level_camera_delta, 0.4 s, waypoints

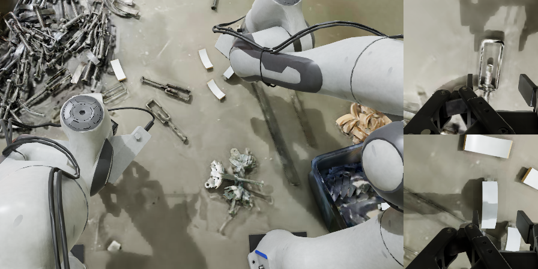R 297 978 451, -1 100 0, -77 0 64, 49. L -72 996 177, 1 100 -1, -60 0 -80, 58. Camera 1046, 19 96 22, 98 -20 0

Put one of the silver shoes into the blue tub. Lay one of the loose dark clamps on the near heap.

R507537499499500500501 L509533501502501501501
